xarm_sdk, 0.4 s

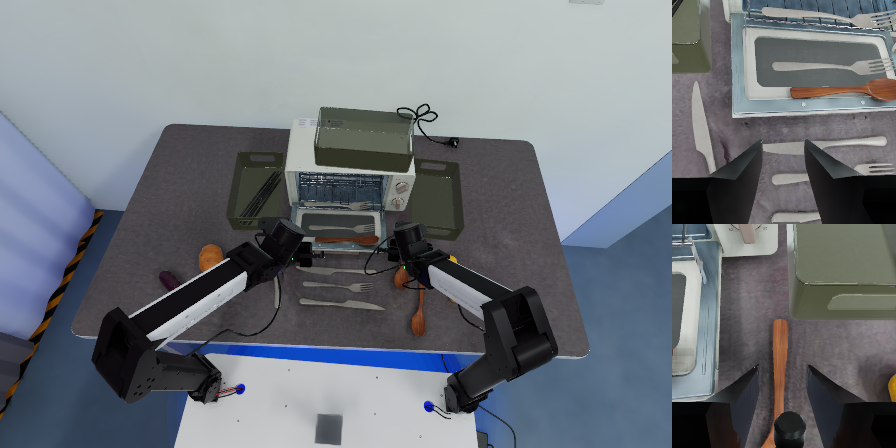R 377 -193 58, 63 -7 -78, -10 -99 1, 37. L 314 104 132, 56 -21 -80, -8 -98 20, 34. Camera -90 8 939, 52 0 -85, 4 -100 2
right.set_servo_cartesian([376.7, -192.6, 57.6, 179.5, -39.0, -5.4])
right.set_gripper_position(354)
left.set_servo_cartesian([314.3, 104.0, 132.4, 166.0, -34.2, 3.5])
left.set_gripper_position(333)

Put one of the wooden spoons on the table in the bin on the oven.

right.set_servo_cartesian([377.4, -195.3, 58.7, 179.0, -39.4, -5.6])
right.set_gripper_position(356)
left.set_servo_cartesian([327.8, 163.6, 146.0, 169.5, -33.0, 1.5])
left.set_gripper_position(343)
